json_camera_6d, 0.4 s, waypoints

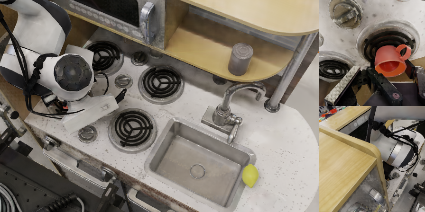R -249 -36 1005, -27 8 96, -83 49 -27, 58. Camera 906, 0 -49 -87
{"arm": {"position": [-0.249, -0.036, 1.005], "rotation": [0.490, 0.869, 0.061, -0.830, 0.487, -0.273], "gripper": 0.058}}

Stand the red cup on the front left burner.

{"arm": {"position": [-0.248, -0.036, 1.001], "rotation": [0.490, 0.869, 0.063, -0.828, 0.487, -0.279], "gripper": 0.072}}
